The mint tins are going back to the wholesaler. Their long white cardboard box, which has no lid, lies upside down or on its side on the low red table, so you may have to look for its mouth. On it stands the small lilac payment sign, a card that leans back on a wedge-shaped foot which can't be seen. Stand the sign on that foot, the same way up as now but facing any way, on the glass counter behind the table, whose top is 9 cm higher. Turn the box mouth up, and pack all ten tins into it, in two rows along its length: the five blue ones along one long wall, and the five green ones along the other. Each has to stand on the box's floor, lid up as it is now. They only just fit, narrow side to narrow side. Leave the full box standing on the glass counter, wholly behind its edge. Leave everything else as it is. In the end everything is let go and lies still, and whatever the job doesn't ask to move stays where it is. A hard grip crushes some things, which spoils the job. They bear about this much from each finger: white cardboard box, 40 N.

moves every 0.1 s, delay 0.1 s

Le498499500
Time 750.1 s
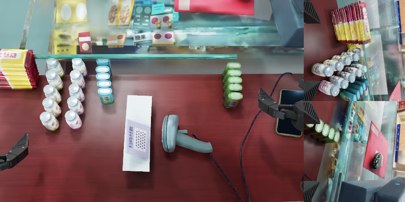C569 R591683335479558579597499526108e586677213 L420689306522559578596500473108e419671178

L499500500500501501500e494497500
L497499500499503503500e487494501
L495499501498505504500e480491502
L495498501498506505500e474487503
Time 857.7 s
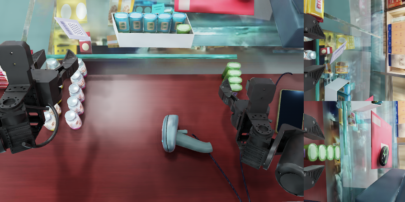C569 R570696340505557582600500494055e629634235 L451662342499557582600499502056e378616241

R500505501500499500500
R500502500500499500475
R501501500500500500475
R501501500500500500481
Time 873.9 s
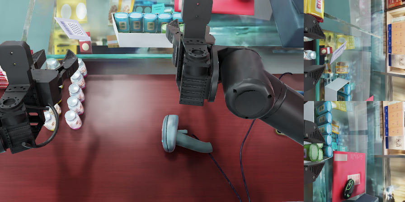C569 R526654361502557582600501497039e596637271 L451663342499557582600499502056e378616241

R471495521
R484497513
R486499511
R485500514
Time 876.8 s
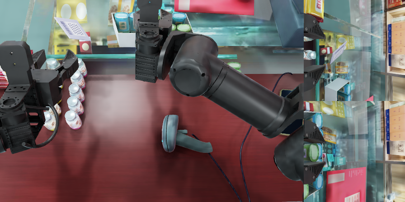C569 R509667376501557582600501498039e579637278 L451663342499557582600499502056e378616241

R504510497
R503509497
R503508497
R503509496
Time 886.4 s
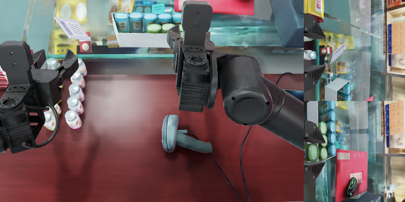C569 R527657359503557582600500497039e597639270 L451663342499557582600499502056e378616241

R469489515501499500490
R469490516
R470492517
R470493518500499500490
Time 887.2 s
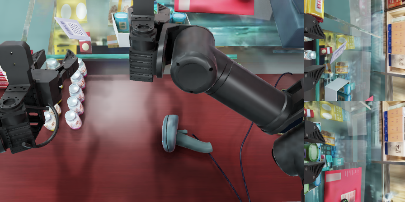C569 R505653371501558582600500498039e576634280 L451663342499557582600499502056e378616241

R493498507e497490505
R493498508e496489505
R494496508
R494497507
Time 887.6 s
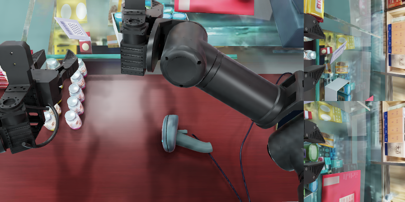C569 R502654374501558582600500498039e573631281 L451663342499557582600499502056e378616241

R494498506
R495498506
R495497506e497490504
R495497506e498489504
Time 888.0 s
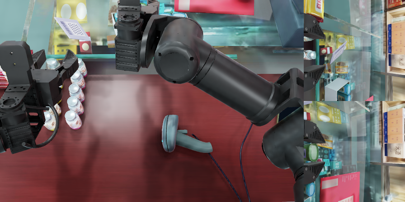C569 R500654376501558582600500498039e571630282 L451663342499557582600499502056e378616241

R498496504
R500497502
R500497501
R500497501
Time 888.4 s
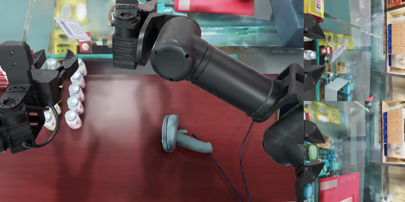C569 R499654377502557582600500498039e570628283 L451663342499557582600499502056e378616241

R500497501
R500498501
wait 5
R499507500
R499514499
R499524498
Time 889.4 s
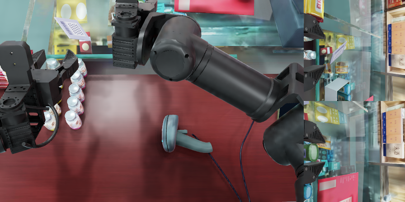C569 R499655377501557582600500498039e570628283 L451663342499557582600499502056e378616241

R500529498
R501521499
R502518498
R502516499
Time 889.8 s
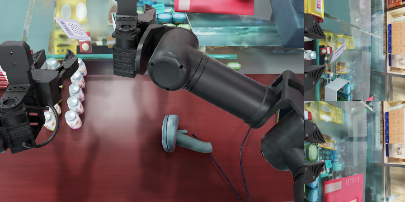C569 R499662377501557582600500498039e570632281 L451663342499557582600499502056e378616241

R502519498
R503515498
R504511497e507500499
R504509497e507499500
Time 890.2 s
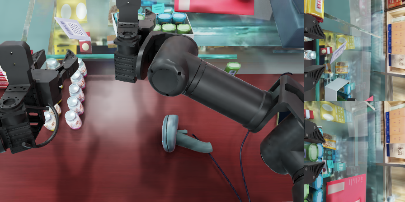C569 R500669376502557582600500498039e571634281 L451663342499557582600499502056e378616241

R503507498
R504506498
R504507497
R503507497
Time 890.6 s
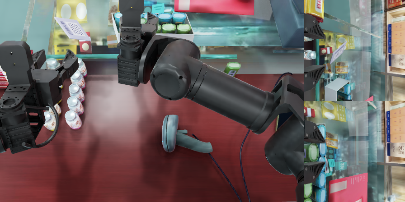C569 R501671376502557582600500498039e573634280 L451663342499557582600499502056e378616241

R501504498
R501502499
hold
hold
R500501499500500500517
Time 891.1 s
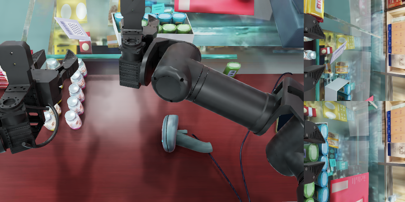C569 R501671375501557582600500498039e573634280 L451663342499557582600499502056e378616241

R500501500500500500517
R500501500500500500514
R500501500500500500506
hold
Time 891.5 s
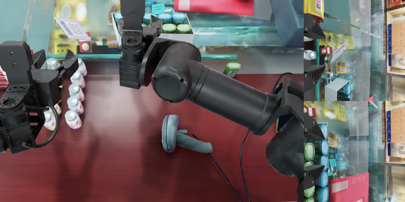C569 R501671375501557582600500498055e573635280 L451663342499557582600499502056e378616241

hold
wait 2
R507493493
R514485487
R522484486
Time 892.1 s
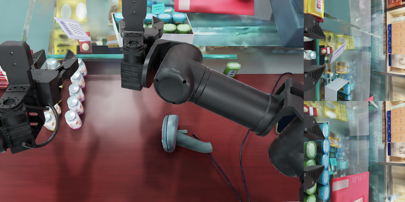C569 R504669372502557582600500498055e577635279 L451663342499557582600499502056e378616241

R527487486
R532493487
R532495488
R533497488500501500500
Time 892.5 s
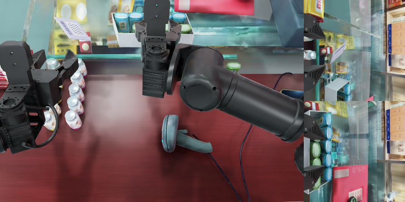C569 R516666367501557582600500498055e589634276 L451663342499557582600499502056e378616241

R533499489
R533501489
R534502490
R534503491500501501500
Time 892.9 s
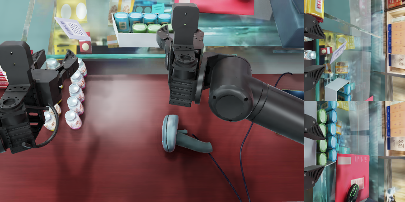C569 R529666363502557582600500498055e602633269 L451663342499557582600499502056e378616241

R534505491
R534506491
R534507492500501500500
R534508492e522501478
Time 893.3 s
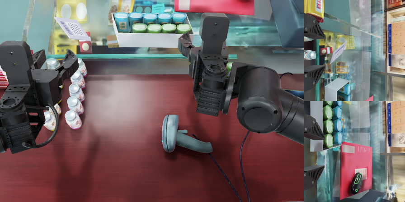C569 R543669359502557582600501497055e613632261 L451663342499557582600499502056e378616241

R533510492e521501478
R533513492500502500500
R533513493
R530516494
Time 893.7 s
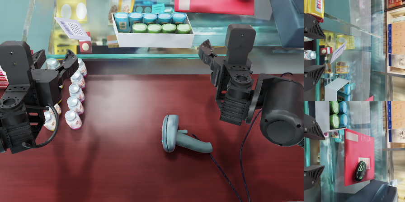C569 R556674356503557582600501495055e621632253 L451663342499557582600499502056e378616241

R530518495
R518512496
R514514497
R512515499
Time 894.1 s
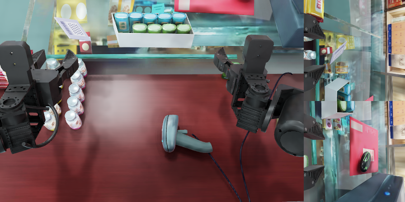C569 R564679355503556583600501495055e625630247 L451663342499557582600499502056e378616241

R516519498
R509512498
R506510499
R504510501
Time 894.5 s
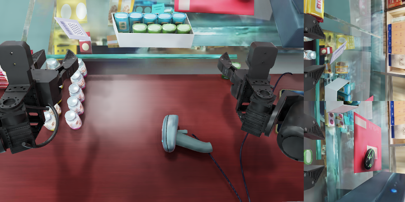C569 R568684355503556583600501495055e626630245 L451663342499557582600499502056e378616241

R505511500
R503509500
R503508500
R503508501
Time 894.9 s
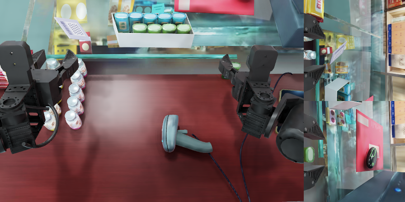C569 R569688355504556582600501495055e626631244 L451663342499557582600499502056e378616241

R502508500
R502507500
R500505500
hold
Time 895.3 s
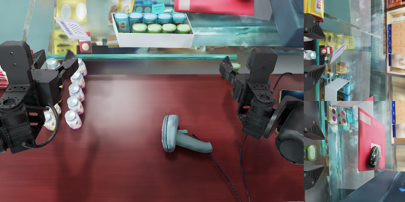C569 R570690355504557582600501495055e626632244 L451663342499557582600499502056e378616241

hold
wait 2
R500505503
R501509505
R501511504
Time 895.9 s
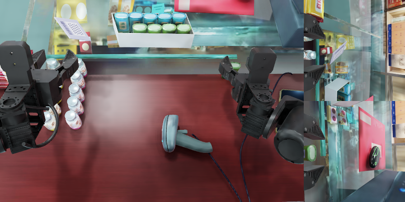C569 R570692356504557582600501495055e626633244 L451663342499557582600499502056e378616241

R500507502
R500506502
R500506503
R501507502
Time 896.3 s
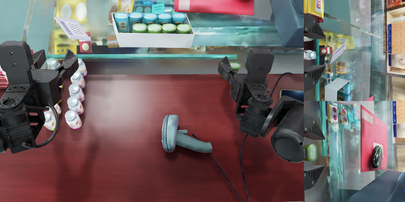C569 R571695357504557582600501495055e624634245 L451663342499557582600499502056e378616241

R500507502
R500507503
R500504502499500500474
R500502500500500500474
